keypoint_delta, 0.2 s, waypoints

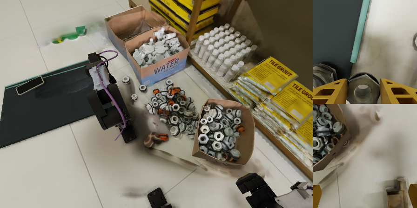R 297 467 -56, 42 88 21, 47 -1 -88, 93. L -278 680 472, -15 95 29, 83 -4 56, 30. Camera 784, 1 89 47, 100 -1 0

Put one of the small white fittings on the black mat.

R500500500 L452488519489493514495492523
